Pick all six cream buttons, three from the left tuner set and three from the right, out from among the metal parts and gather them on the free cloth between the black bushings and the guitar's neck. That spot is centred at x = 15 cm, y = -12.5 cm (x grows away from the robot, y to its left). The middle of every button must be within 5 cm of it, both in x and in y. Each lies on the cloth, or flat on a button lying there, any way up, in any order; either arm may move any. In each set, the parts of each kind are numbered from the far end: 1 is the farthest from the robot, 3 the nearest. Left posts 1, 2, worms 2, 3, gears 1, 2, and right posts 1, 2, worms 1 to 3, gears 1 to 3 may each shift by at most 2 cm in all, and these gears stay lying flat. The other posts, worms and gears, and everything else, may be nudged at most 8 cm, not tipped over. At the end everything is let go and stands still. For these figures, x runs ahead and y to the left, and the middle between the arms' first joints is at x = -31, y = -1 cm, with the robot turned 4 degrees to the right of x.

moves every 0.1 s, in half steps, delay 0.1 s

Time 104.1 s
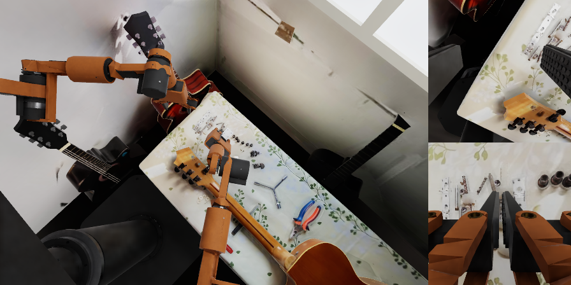C576 R508738319508586550572530437003e500648202 L470715332500600501598501482071e394642326

R500504500
R500506500
hold
hold
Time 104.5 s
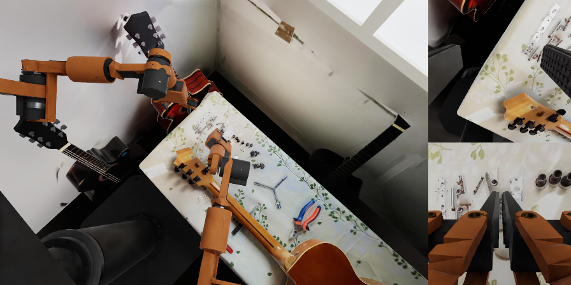C576 R508739319508586550572530437003e500647202 L470715332500600501598501482071e394642326

R500504500e513498502
R500504500e513498502
R499502501
hold
